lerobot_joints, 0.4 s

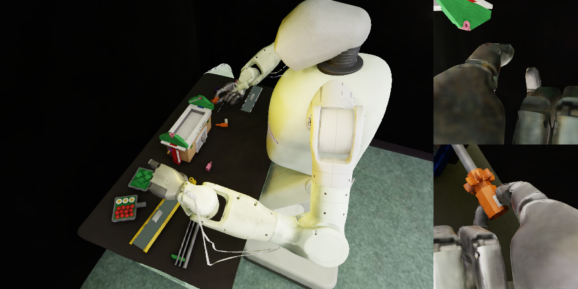R joints 87 -62 -32 93 46 -9 -4, 484 -231 98, 69 72 -5, 6 1 100, 19, tips -30 -83 197, -27 -107 197, -15 -76 100, 4 -80 92, 22 -87 79. L joints -7 -42 110 108 -122 9 10, 467 349 234, 58 -50 -65, 82 33 48, 28, tips -34 86 194, -32 120 193, -12 79 98, 5 80 91, 24 86 80. Camera 148 690 863, 22 -61 -76, -94 -34 0
{"right_j1.pos": 86.6, "right_j2.pos": -61.9, "right_j3.pos": -32.4, "right_j4.pos": 93.4, "right_j5.pos": 46.0, "right_j6.pos": -9.5, "right_j7.pos": -4.5, "right_grip.pos": 20, "right_thumb_x.pos": -29.8, "right_thumb_y.pos": -83.1, "right_thumb_z.pos": 196.8, "right_index_x.pos": -26.8, "right_index_y.pos": -107.1, "right_index_z.pos": 197.2, "right_middle_x.pos": -15.5, "right_middle_y.pos": -75.8, "right_middle_z.pos": 99.6, "right_ring_x.pos": 3.7, "right_ring_y.pos": -80.2, "right_ring_z.pos": 92.2, "right_little_x.pos": 22.1, "right_little_y.pos": -87.1, "right_little_z.pos": 79.2, "left_j1.pos": -7.4, "left_j2.pos": -41.8, "left_j3.pos": 110.0, "left_j4.pos": 107.6, "left_j5.pos": -121.6, "left_j6.pos": 8.8, "left_j7.pos": 9.9, "left_grip.pos": 29, "left_thumb_x.pos": -33.7, "left_thumb_y.pos": 86.1, "left_thumb_z.pos": 194.4, "left_index_x.pos": -32.0, "left_index_y.pos": 120.3, "left_index_z.pos": 193.4, "left_middle_x.pos": -12.2, "left_middle_y.pos": 79.2, "left_middle_z.pos": 97.7, "left_ring_x.pos": 5.3, "left_ring_y.pos": 80.2, "left_ring_z.pos": 91.3, "left_little_x.pos": 24.5, "left_little_y.pos": 85.7, "left_little_z.pos": 80.5}

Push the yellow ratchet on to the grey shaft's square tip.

{"right_j1.pos": 86.3, "right_j2.pos": -60.6, "right_j3.pos": -32.0, "right_j4.pos": 94.2, "right_j5.pos": 46.8, "right_j6.pos": -10.8, "right_j7.pos": -3.2, "right_grip.pos": 5, "right_thumb_x.pos": -29.9, "right_thumb_y.pos": -82.8, "right_thumb_z.pos": 197.0, "right_index_x.pos": -26.8, "right_index_y.pos": -107.3, "right_index_z.pos": 197.2, "right_middle_x.pos": -15.4, "right_middle_y.pos": -75.7, "right_middle_z.pos": 99.7, "right_ring_x.pos": 3.7, "right_ring_y.pos": -80.2, "right_ring_z.pos": 92.2, "right_little_x.pos": 22.0, "right_little_y.pos": -87.3, "right_little_z.pos": 79.1, "left_j1.pos": -7.4, "left_j2.pos": -41.8, "left_j3.pos": 110.0, "left_j4.pos": 107.6, "left_j5.pos": -121.6, "left_j6.pos": 8.8, "left_j7.pos": 9.9, "left_grip.pos": 31, "left_thumb_x.pos": -33.5, "left_thumb_y.pos": 86.4, "left_thumb_z.pos": 194.2, "left_index_x.pos": -31.9, "left_index_y.pos": 119.8, "left_index_z.pos": 193.2, "left_middle_x.pos": -12.3, "left_middle_y.pos": 79.3, "left_middle_z.pos": 97.6, "left_ring_x.pos": 5.3, "left_ring_y.pos": 80.3, "left_ring_z.pos": 91.1, "left_little_x.pos": 24.5, "left_little_y.pos": 85.7, "left_little_z.pos": 80.5}
